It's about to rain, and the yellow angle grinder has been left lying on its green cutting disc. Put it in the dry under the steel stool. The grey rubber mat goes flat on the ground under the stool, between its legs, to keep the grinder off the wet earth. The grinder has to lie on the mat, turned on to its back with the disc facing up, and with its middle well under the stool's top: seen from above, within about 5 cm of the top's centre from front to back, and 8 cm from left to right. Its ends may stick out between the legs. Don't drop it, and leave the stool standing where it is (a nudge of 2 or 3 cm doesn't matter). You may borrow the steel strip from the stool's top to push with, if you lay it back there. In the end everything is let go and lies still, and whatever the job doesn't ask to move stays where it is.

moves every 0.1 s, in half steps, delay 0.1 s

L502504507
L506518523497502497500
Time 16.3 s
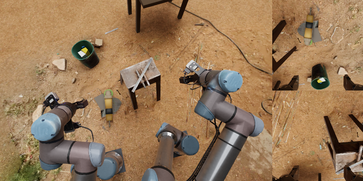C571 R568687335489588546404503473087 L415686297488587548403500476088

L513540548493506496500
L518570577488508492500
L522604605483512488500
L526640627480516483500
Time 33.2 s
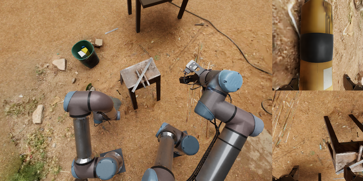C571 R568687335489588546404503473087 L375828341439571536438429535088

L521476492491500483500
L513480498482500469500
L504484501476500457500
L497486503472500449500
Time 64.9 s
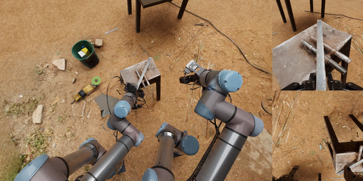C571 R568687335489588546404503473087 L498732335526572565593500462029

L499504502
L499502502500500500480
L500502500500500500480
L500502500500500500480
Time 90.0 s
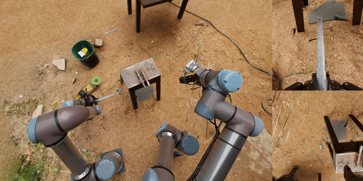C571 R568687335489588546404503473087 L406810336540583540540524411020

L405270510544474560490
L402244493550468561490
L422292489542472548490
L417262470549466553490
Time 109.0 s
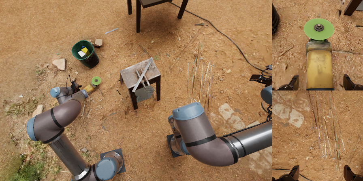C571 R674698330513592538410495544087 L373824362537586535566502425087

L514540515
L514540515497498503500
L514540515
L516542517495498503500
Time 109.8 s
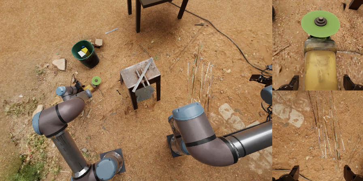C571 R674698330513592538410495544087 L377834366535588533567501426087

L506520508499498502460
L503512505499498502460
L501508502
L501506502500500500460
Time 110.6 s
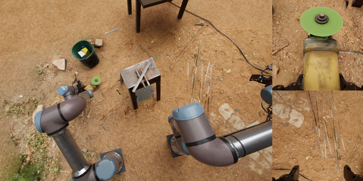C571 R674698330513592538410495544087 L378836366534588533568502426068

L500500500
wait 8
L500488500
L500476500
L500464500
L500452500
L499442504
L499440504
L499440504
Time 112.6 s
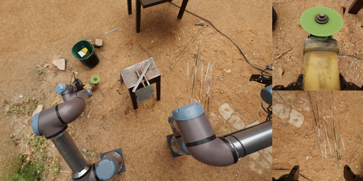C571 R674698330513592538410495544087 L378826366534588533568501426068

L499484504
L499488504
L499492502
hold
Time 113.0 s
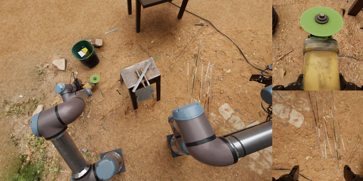C571 R674698330513592538410495544087 L378824366534588533568502426068

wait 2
L500504500
L500504500
L498504499
L500504500
L500504500
hold
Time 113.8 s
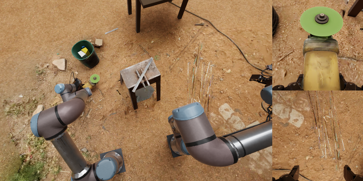C571 R674698330513592538410495544087 L378824367534588533568502426068

hold
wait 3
L511498493499500498490
L543498476496502493490
L592498445488502486490
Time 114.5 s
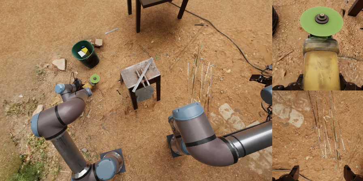C571 R674698330513592538410495544087 L378824366534588533568501426068

L650494406480504477490
L701488365472504468490
L671488381475504473490
L698482345468504467490
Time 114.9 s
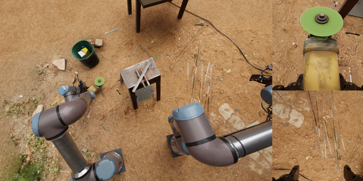C571 R674698330513592538410495544087 L396824355543587525566488426068

L718474310463504465490
L677476339469504472490
L699468302462504467490
L645474348472502477490
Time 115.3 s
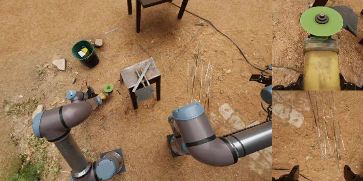C571 R674698330513592538410495544087 L419821335554583513562470428068

L664464308462502474490
L675454271456502472490
L642460309463502476490
L646452283460502475490
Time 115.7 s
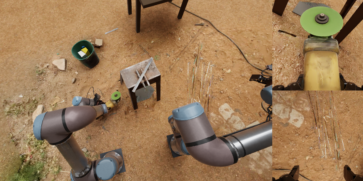C571 R674698330513592538410495544087 L439817312563578500557453433068

L636446276457500476490
L605456321466500481490
L598454319465500483490
L579458338469500486490
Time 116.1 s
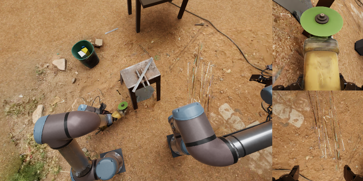C571 R674698330513592538410495544087 L453812289570571488553439441068

L562464366474500490490
L544474405481500492490
L527484439489500495490
L514490467494500498490
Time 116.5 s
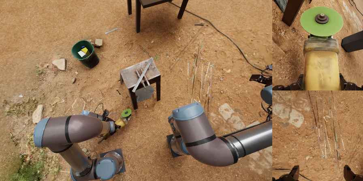C571 R674698330513592538410495544087 L460808275572567481550431447068

L508494481
L505496489
L504498493
L502498494
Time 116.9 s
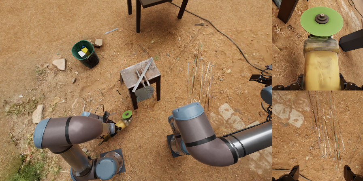C571 R674698330513592538410495544087 L461807273572566481550431448068

hold
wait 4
L501502502
L503504503497500503490
L509506505494502506490
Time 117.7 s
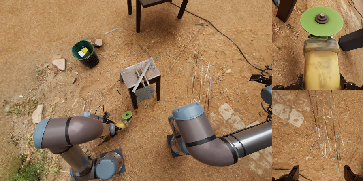C571 R674698330513592538410495544087 L461807272572566481550430448068

L517510507488502511490
L523514507484502518490
L531516509480502523490
L538518512478502531490
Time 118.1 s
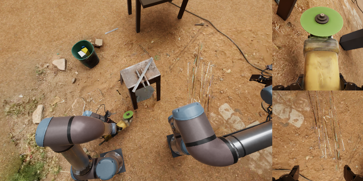C571 R674698330513592538410495544087 L463808273569569476553430452068

L546520514479502535490
L553522518477500541490
L559522520480498546490
L566522522481496549490
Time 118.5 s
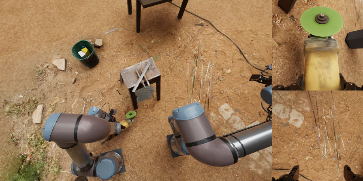C571 R674698330513592538410495544087 L469811274558575469563434458068

L574520525484494552490
L582518525490490551490
L590514528494488553490
L596512527499486552490
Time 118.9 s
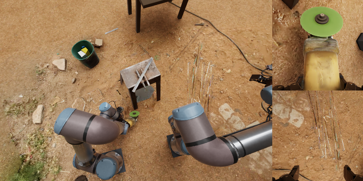C571 R674698330513592538410495544087 L478813277542584465577447464068

L603508525504482549490
L610504523509480547490
L616502519512478543490
L619498516515478538490
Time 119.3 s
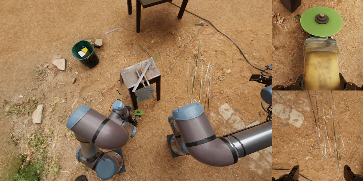C571 R674698330513592538410495544087 L490814279526591468588464470068

L622494512519476533490
L622492506521476527490
L618488503522476524490
L614486497521476519490
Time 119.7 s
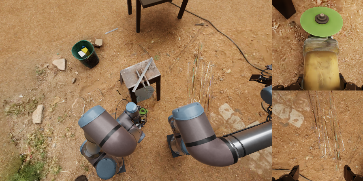C571 R674698330513592538410495544087 L504814280515596476595479477068

L604486494521478515490
L595486491518480510490
L582486492517484507490
L567488493513486504490
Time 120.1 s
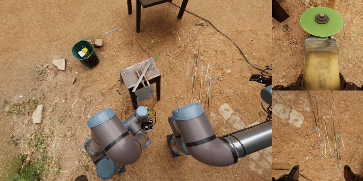C571 R674698330513592538410495544087 L516813279511598485598487484068

L550490494510490503490
L532494497508494500490
L521496500504496499490
L512496502
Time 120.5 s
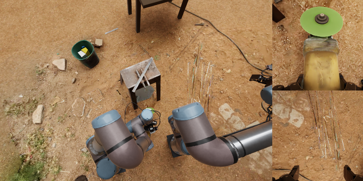C571 R674698330513592538410495544087 L521812278510599489599489487068

L508498502
L503498503
L503498503
L503498503
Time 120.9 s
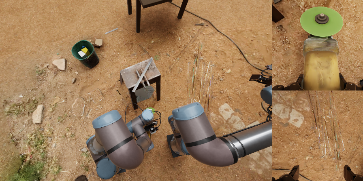C571 R674698330513592538410495544087 L522812278510599489599488488068

hold
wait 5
L502504515504498501490
L506516561513492504490
L513530627527482506490
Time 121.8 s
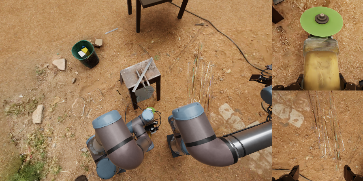C571 R674698330513592538410495544087 L523811280510599491599488488068

L512548707543470511490
L504562780557456513490
L499552736547462510490
L479558772557454513490
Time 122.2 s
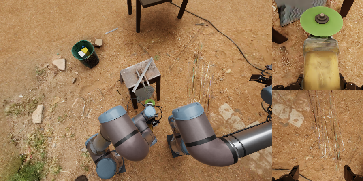C571 R674698330513592538410495544087 L525817305506599510600494499068

L476544700541466510490
L454550739550458513490
L427554764558452516490
L434544716548460513490
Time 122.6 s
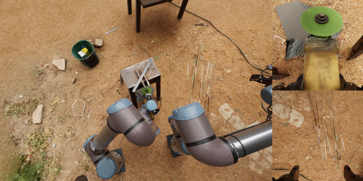C571 R674698330513592538410495544087 L522823333498595530599497514068

L410546725552454514490
L395544711550454515490
L390540694548454515490
L402532654540462512490
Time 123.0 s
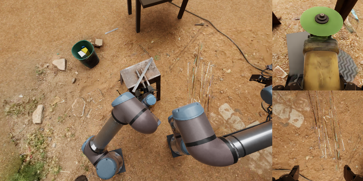C571 R674698330513592538410495544087 L511828360486586548595498532068

L428522604529474509490
L454514561517484505490
L474508532510492503490
L485504514504496501490
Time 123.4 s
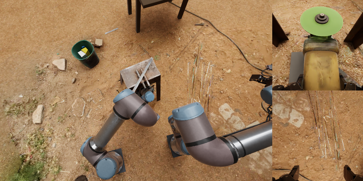C571 R674698330513592538410495544087 L504831372478580556591497542068

L489502507
L493502504
L495502503
hold
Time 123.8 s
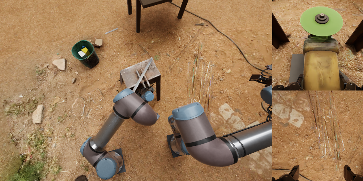C571 R674698330513592538410495544087 L503831373477580556590496542068

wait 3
L501504498
L501508498
L501510498
L501512498
L502512499
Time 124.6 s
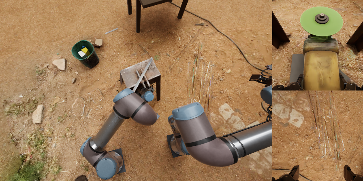C571 R674698330513592538410495544087 L502832373477580556590497543068

L502512499
L502512499
L502510499
L502510499
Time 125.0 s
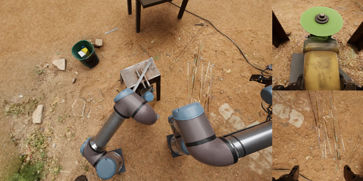C571 R674698330513592538410495544087 L502833373477580556590497543068

L502510499
L502508499
L502508499
L502508499
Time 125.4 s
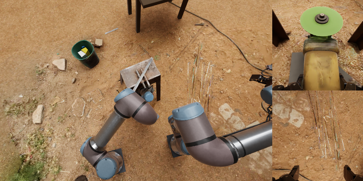C571 R674698330513592538410495544087 L502834373477580556590497543068

L502508499
L502508499
L504508499
L504508499
